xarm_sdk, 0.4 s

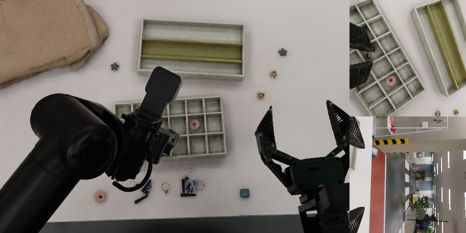R 387 -213 207, 100 7 -5, 7 -100 0, 95. L 374 20 43, 32 -19 -93, -49 -87 0, 19. Camera 157 3 943, 26 -1 -97, -4 -100 0
right.set_servo_cartesian([386.7, -212.6, 206.6, -175.1, -86.9, -1.1])
right.set_gripper_position(850)
left.set_servo_cartesian([373.5, 20.0, 42.7, 179.8, -22.0, -29.3])
left.set_gripper_position(168)

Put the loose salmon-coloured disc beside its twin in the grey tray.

left.set_servo_cartesian([374.6, 21.5, 70.2, 180.3, -22.2, -30.0])
left.set_gripper_position(183)
